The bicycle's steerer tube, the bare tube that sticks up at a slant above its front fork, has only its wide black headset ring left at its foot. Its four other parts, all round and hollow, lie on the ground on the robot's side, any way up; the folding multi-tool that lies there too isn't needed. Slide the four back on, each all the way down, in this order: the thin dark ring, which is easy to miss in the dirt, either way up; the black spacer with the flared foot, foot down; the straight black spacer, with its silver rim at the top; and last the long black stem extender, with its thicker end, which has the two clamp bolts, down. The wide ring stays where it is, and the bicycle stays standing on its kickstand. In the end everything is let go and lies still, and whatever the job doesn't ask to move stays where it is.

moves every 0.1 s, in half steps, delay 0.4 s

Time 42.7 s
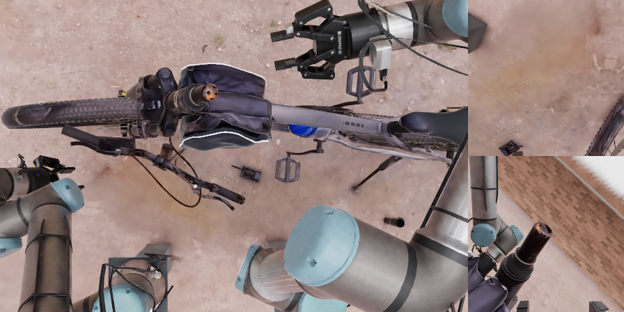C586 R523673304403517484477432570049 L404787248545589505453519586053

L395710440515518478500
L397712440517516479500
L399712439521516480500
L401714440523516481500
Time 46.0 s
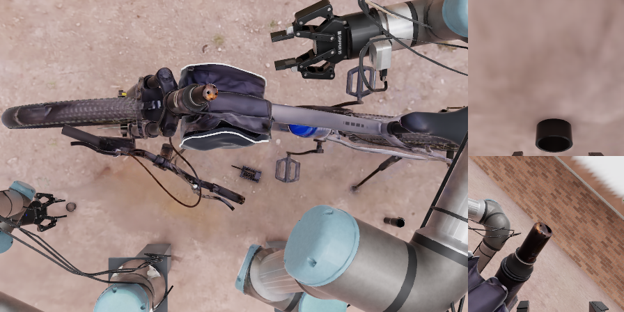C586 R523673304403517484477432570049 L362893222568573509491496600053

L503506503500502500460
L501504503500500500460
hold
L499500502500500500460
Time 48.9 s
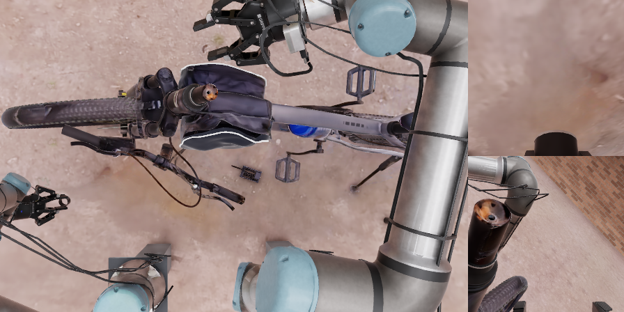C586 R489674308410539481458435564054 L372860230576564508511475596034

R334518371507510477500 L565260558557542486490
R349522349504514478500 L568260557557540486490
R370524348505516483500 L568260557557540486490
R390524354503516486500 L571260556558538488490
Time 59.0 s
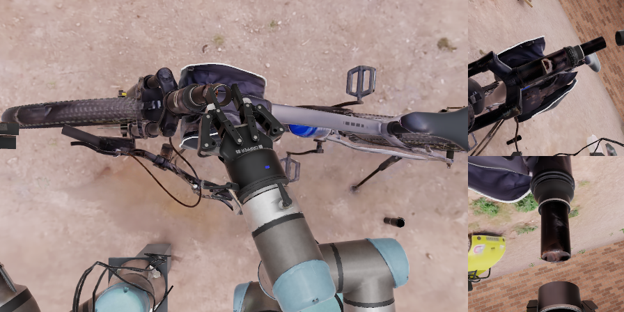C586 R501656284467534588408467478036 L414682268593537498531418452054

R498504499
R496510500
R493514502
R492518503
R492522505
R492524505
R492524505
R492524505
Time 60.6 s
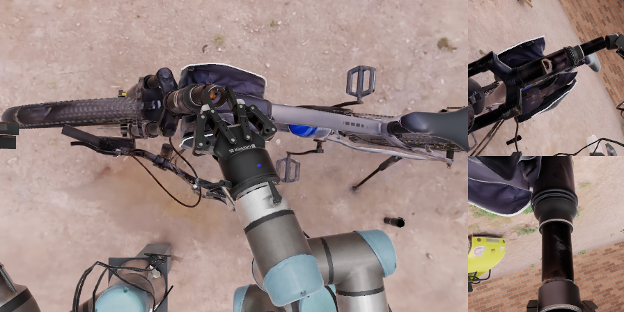C586 R498662285467534588408468478036 L414682268593537498531418452054

R497504507
R497502507
R497502507494498500490
R498502506488496497490
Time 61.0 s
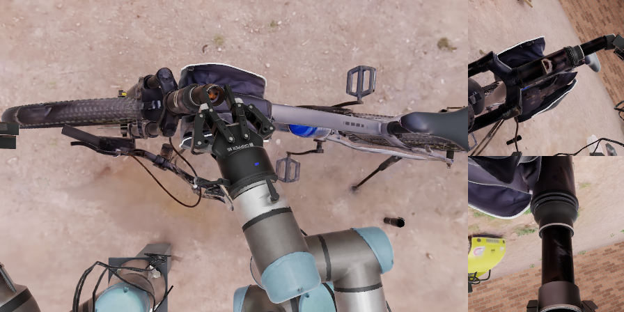C586 R498664285467534588408468478036 L414682268593537498531418452054

R498502506484494498490
R500502506480494496490
R498502506480494496490
R498502506480494496490
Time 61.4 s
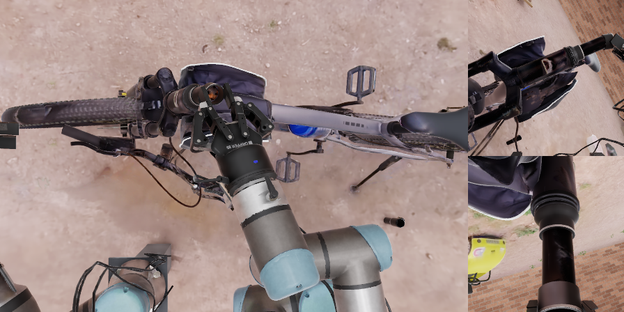C586 R497664286467535588408468478036 L414682268593537498531418452055

R499502504478492496490
R499502504479492494490
R499502504479492494490
R499502504479492494490
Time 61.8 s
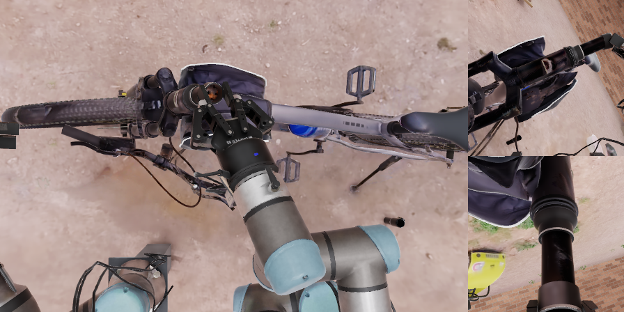C586 R497665286465542584408467478036 L414682268593537498531418452054

R499502504484494496490
R501500503490496498490
R501500503494498500490
hold
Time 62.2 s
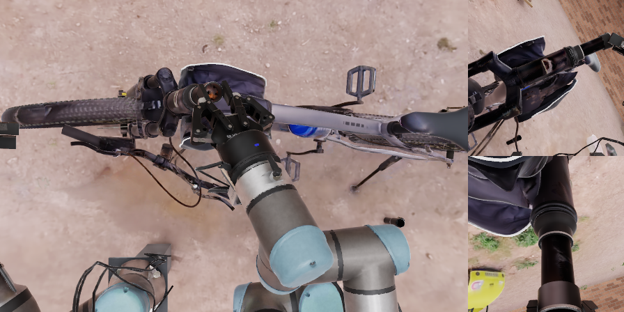C586 R497665287464550579408467478036 L414682268593537498531418452054

hold
hold
hold
hold
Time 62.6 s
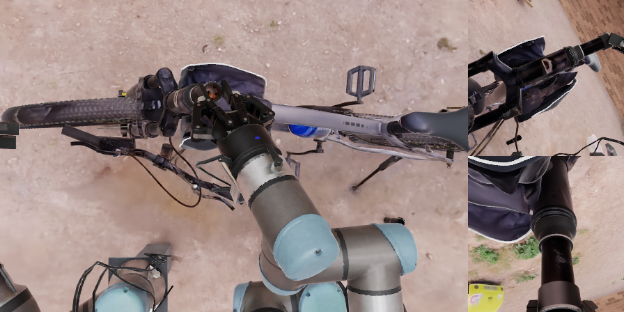C586 R497666287463555575408467478036 L414682268593537498531418452055

hold
hold
R498502499
R498504499
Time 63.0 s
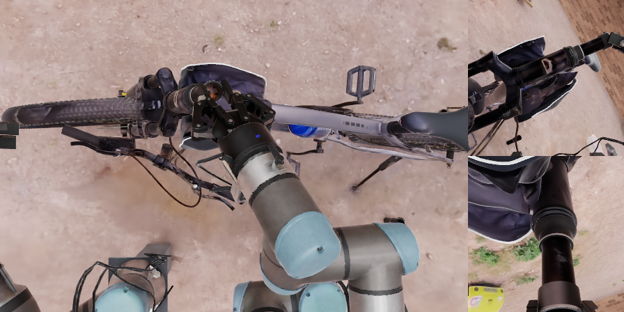C586 R497665287463555575408467478036 L414682268593537498531418452055

R494514500
R492522499
R489532502
R487538501
R484542502
R484546502
R484544502
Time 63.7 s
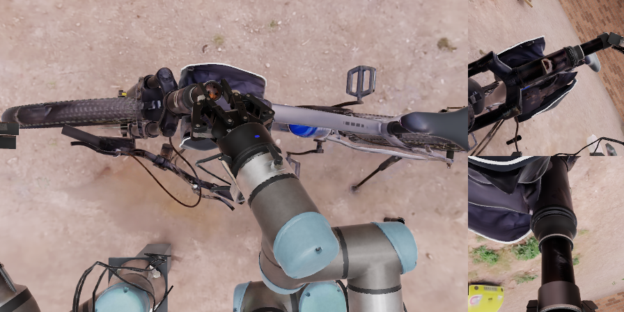C586 R496666287463555575408467478036 L414682268593537498531418452054

R484542502
R487534501
R491528501
R494518500
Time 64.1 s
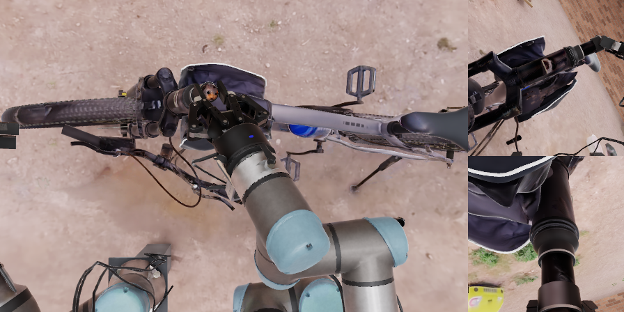C586 R495671288463555575408467478036 L414682268593537498531418452054

R496512500
R498508499500500500518
R498506499500500500518
R498504499500500500518
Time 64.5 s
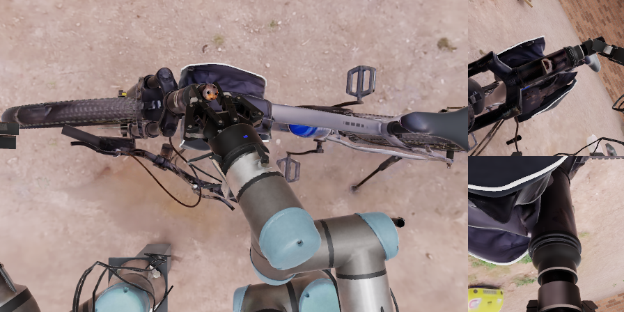C586 R493675288463555575408467478036 L414682268593537498531418452055

R498504499498500499518
R498502499498500499518
R500502500498500499505
hold
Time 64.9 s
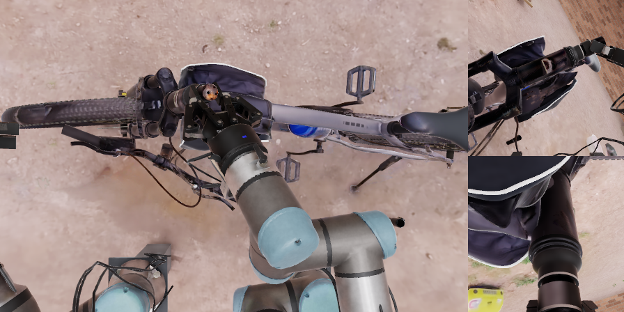C586 R493676288463554575408467478036 L414682268593537498531418452055

hold
hold
hold
hold
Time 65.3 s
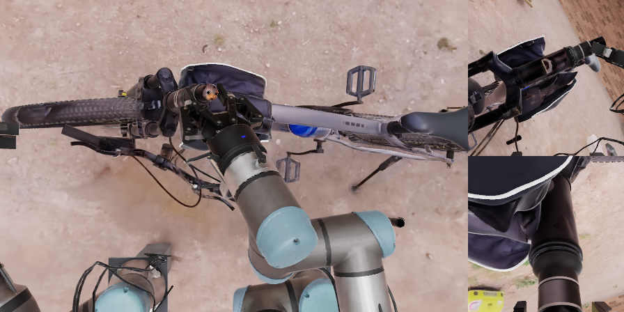C586 R493676288463555575408467478054 L414682268593537498531418452055

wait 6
R504492489
R510486480
R532474452497502501500
R554464429495504502500
R599498423482518508500
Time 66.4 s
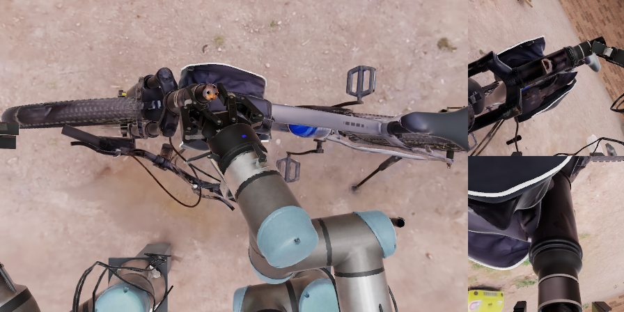C586 R493676288463555575408467478054 L414682268593537498531418452055

R638534423470528512500
R665580436459540518500
R682610447450548523500
R686634457446552528500
